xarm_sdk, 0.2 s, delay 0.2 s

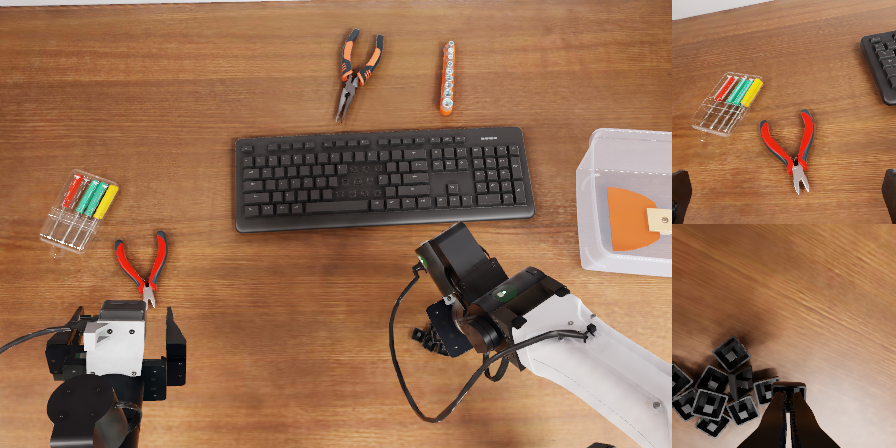R 231 -147 51, 27 -7 -96, 41 -89 18, 4. L 214 263 134, 90 9 -43, 1 -98 -18, 94. Camera 27 35 897, 36 -2 -93, -3 -100 1
right.set_servo_cartesian([231.4, -147.1, 51.3, 169.1, -12.3, 26.9])
right.set_gripper_position(36)
left.set_servo_cartesian([214.1, 263.1, 134.3, -156.7, -62.2, -20.4])
left.set_gripper_position(849)

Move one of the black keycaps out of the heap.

right.set_servo_cartesian([252.1, -148.1, 55.5, 179.2, -6.4, 6.9])
right.set_gripper_position(5)
left.set_servo_cartesian([214.1, 263.1, 134.5, -156.6, -62.3, -20.5])
left.set_gripper_position(850)
